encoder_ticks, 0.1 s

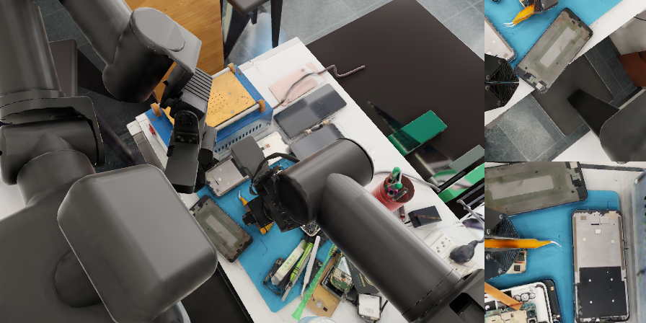R joints 68 -159 -79 -119 -113 66 -6, 262 27 25, -9 19 -98, 100 1 -9, 11. L joints 27 120 50 -157 57 37 -59, 179 136 98, -20 -15 -97, -79 61 7, 0. Camera 136 -122 791, 21 33 -92, 85 -53 0
2818,243,1147,699,761,2800,1982,11,2356,3408,2617,260,2691,2471,1379,0

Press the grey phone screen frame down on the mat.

2821,242,1148,702,761,2799,1980,0,2356,3405,2617,260,2688,2471,1378,0
